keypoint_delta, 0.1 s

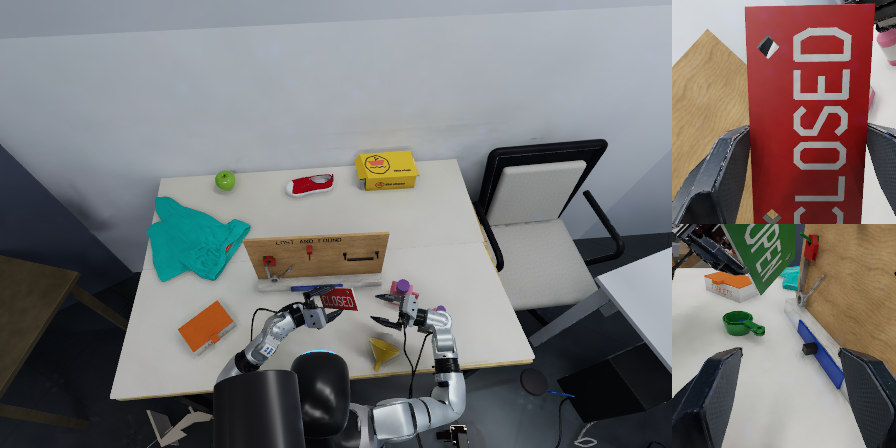R 107 1008 380, -96 9 27, 27 -6 96, 56. L -7 965 386, 86 15 48, 29 63 -72, 63. Camera 1177, -1 84 55, 100 1 0

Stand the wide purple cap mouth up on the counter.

R526500500505515532519520518 L518500503482506535488508508
